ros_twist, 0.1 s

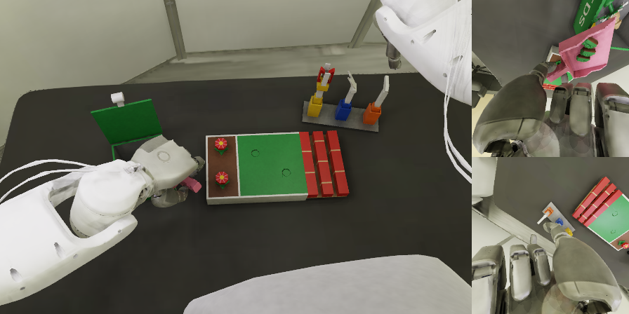R 656 -269 228, -12 -46 -88, -97 24 1, 27, tips -49 -72 197, -46 -106 197, -28 -73 100, -8 -77 94, 10 -85 84. L 446 154 126, 18 -8 -98, 90 -40 20, 18, tips -47 79 192, -46 105 190, -28 77 99, -7 79 94, 11 86 83. Camera 174 71 766, 45 -2 -89, -4 -100 0

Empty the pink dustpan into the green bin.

right_twist: {linear: {x: 0.000, y: 0.000, z: 0.000}, angular: {x: 0.00, y: 0.00, z: 0.00}}
right_gripper: {position: 0.030}
right_thumb: {thumb_x: 0.000, thumb_y: 0.000, thumb_z: 0.000}
right_index: {index_x: 0.000, index_y: 0.000, index_z: 0.000}
right_middle: {middle_x: 0.000, middle_y: 0.000, middle_z: 0.000}
right_ring: {ring_x: 0.000, ring_y: 0.000, ring_z: 0.000}
right_little: {little_x: 0.000, little_y: 0.000, little_z: 0.000}
left_twist: {linear: {x: 0.007, y: 0.024, z: -0.005}, angular: {x: 0.00, y: 0.00, z: 0.05}}
left_gripper: {position: 0.000}
left_thumb: {thumb_x: 0.000, thumb_y: 0.000, thumb_z: 0.000}
left_index: {index_x: 0.000, index_y: 0.000, index_z: 0.000}
left_middle: {middle_x: 0.000, middle_y: 0.000, middle_z: 0.000}
left_ring: {ring_x: 0.000, ring_y: 0.000, ring_z: 0.000}
left_little: {little_x: 0.000, little_y: 0.000, little_z: 0.000}
